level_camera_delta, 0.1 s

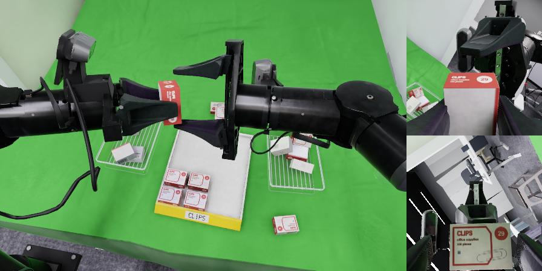R -29 304 245, -96 15 24, 0 86 -52, 72. L -50 303 240, 97 12 20, 23 -50 -83, 37. Camera 689, 0 85 52, 100 0 0

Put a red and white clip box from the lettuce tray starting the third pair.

R499503502500500499501 L500500500500500500490
